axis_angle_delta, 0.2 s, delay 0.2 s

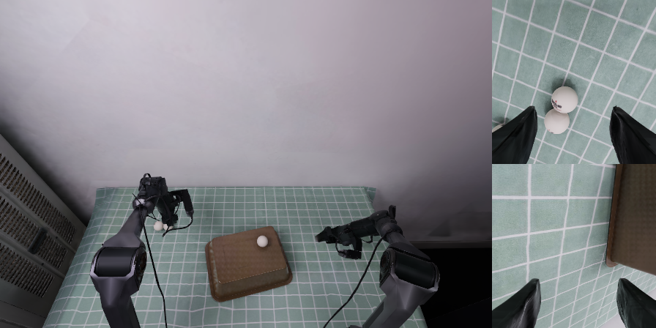R 331 -290 99, 15 62 -77, -16 79 60, 56. L 416 281 141, 16 -3 -99, -94 -32 -14, 56. Camera -79 31 950, 68 -3 -73, -2 -100 2

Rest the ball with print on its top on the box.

right position: 0.0 0.0 0.0; rotation: -0.73 0.40 0.55 0.2; gripper: 5.6
left position: 1.7 5.1 -6.4; rotation: 0.56 0.17 -0.81 5.5; gripper: 5.7
